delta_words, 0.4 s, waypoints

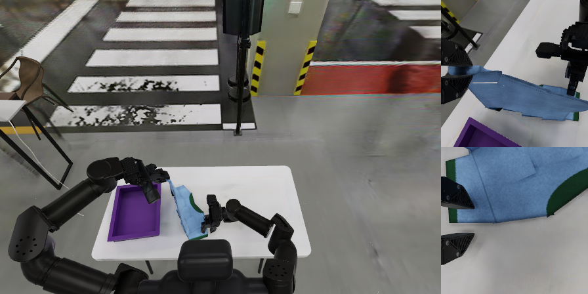R -69 1297 486, -20 98 -2, 97 21 14, 34. L -250 892 578, 30 85 43, -81 46 -36, 12. Camera 1313, 0 76 65, 100 0 0

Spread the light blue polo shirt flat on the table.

R near 1 tipaway 0 close 34 L right 0 close 12
